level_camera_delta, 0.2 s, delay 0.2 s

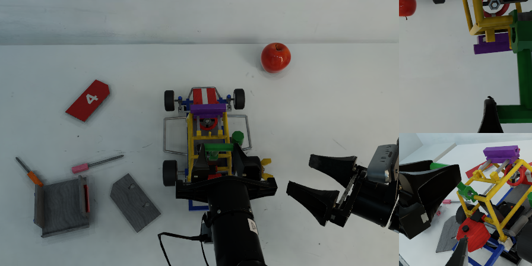R 176 489 226, -81 25 54, 59 41 69, 91. L 31 458 250, -10 26 96, -99 -10 -7, 47. Camera 684, 0 85 53, 100 0 0

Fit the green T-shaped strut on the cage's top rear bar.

R500500500500500500501 L492510504499502491457
